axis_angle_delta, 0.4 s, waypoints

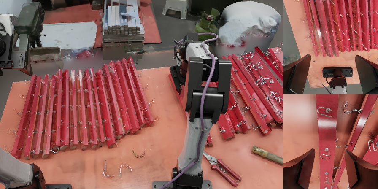R 390 -299 83, 27 -5 -96, 17 -98 10, 58. L 278 274 320, 48 -2 -88, -3 -100 1, 87. Camera -182 -95 764, 63 -2 -78, -3 -100 0

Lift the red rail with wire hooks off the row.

right position: 2.0 0.1 -0.8; rotation: 0.92 -0.32 -0.21 4.2; gripper: 5.8
left position: 0.0 0.0 0.0
